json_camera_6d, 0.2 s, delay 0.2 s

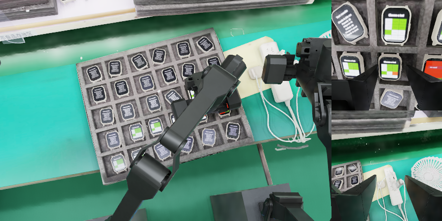R 306 -125 799, 3 -56 82, 100 3 -2, 43. L 104 4 1001, -8 27 96, 96 -25 15, 45. Camera 1012, 0 -26 -97
{"right": {"position": [0.306, -0.125, 0.799], "rotation": [0.012, -0.825, -0.565, 1.000, 0.026, -0.016], "gripper": 0.043}, "left": {"position": [0.104, 0.004, 1.001], "rotation": [-0.277, -0.930, 0.241, 0.958, -0.247, 0.147], "gripper": 0.045}}

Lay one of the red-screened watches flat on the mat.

{"right": {"position": [0.318, -0.126, 0.799], "rotation": [0.029, -0.825, -0.565, 0.998, 0.051, -0.024], "gripper": 0.044}, "left": {"position": [0.113, 0.003, 1.004], "rotation": [-0.274, -0.930, 0.247, 0.959, -0.246, 0.139], "gripper": 0.044}}
